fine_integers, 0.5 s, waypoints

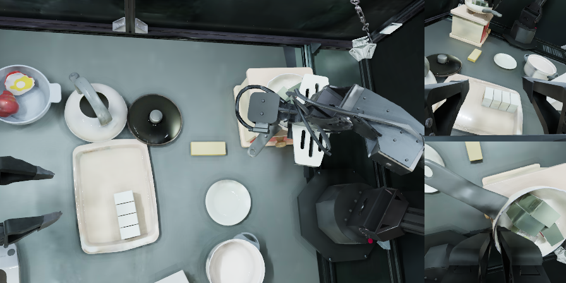R 164 -304 156, 13 -5 -99, 98 -16 13, 3. L 50 120 177, 14 -94 -30, -93 -23 28, 62. Camera 1 -1 774, 21 -22 -95, -5 -97 22
16365,-30390,15552,22999,19549,944,254,4999,11955,17693,16937,-10589,9544,6180

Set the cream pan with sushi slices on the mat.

16324,-29937,16361,22978,19682,1285,0,4999,11952,17699,16920,-10586,9552,6180
